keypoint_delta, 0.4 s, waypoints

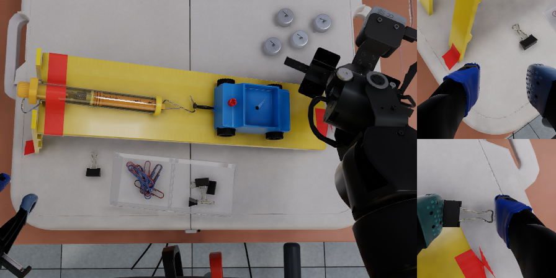R 173 601 180, 18 89 42, 91 1 -41, 36. L -252 544 20, 42 68 61, 82 0 -57, 37. Camera 638, -2 99 16, 100 2 0

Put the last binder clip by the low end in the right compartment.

R500498500536499489472497519 L500500500496500502504500497
